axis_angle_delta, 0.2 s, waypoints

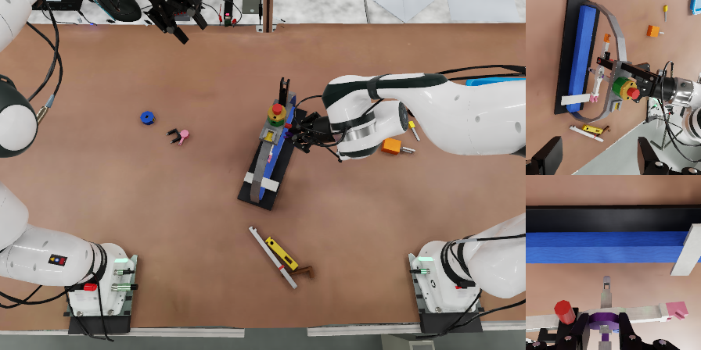R 377 -58 177, 25 65 -72, -94 35 -1, 29. L 514 199 454, -41 -59 -70, -5 -75 66, 70. Camera -88 36 1046, 36 0 -93, -1 -100 0

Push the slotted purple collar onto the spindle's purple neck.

right position: 0.2 -0.1 0.2; rotation: 0.92 -0.28 -0.27 0.3; gripper: 0.0
left position: 0.0 0.0 0.0; rotation: -0.46 -0.74 -0.49 0.4; gripper: 7.0
